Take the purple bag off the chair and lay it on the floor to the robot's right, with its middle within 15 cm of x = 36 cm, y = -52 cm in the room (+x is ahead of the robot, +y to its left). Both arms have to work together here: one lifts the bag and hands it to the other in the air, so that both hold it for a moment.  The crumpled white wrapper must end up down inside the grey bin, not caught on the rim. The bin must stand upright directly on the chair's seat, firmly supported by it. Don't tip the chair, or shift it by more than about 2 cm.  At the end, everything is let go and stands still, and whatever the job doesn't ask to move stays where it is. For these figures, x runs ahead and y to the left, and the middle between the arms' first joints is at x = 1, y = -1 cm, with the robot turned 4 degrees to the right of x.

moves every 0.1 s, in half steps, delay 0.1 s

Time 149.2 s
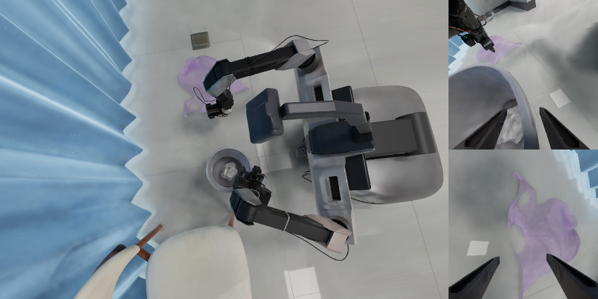C581 R498786365481586548467449579066 L535770270491581558594526479046

R499478492496498500500
R499480492
R497478494
R495482493
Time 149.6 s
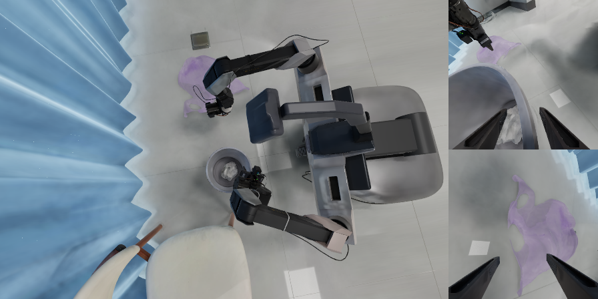C581 R498783365481587546467450580066 L535770270491581558594526479046

R497488494 L500500500500500500460
R499494494 L500500500500500500460
R499496494 L500500500500500500468
R499496494 L498498500500500502486
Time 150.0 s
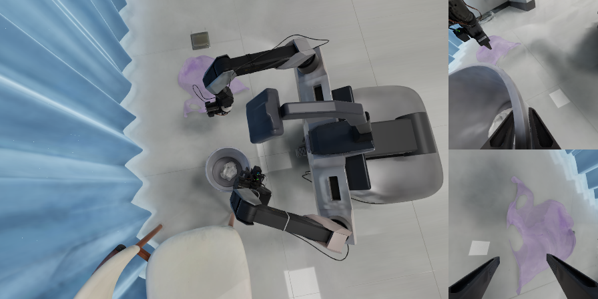C581 R498782365481587546467450580066 L535771270491581558595525479014

R499496494 L498498502500500502487
R499498494 L498500502500500502487
R500498496 L498500500500498500487
hold
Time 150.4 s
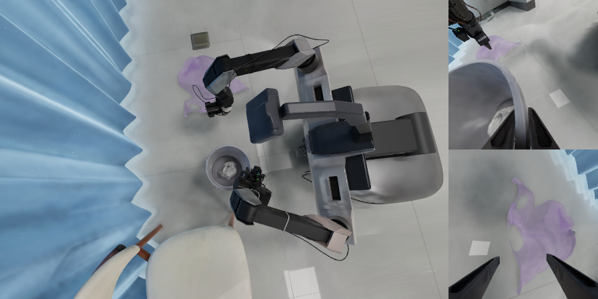C581 R498782364481587546467450580066 L535771270491581558595525480014

hold
hold
hold
L498470502
L496442502500502502490
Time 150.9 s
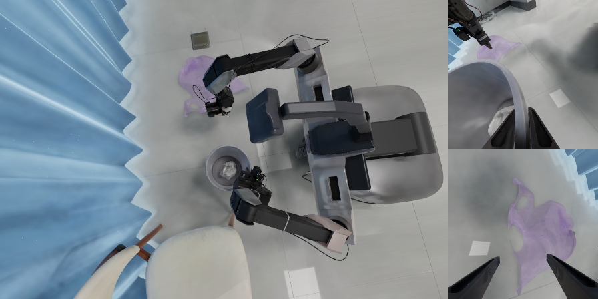C581 R497782364481587546467450580066 L535770269491582557595525480014

L489402507
L472372517506500505490
L458356522505496507490
L450354521505496509490
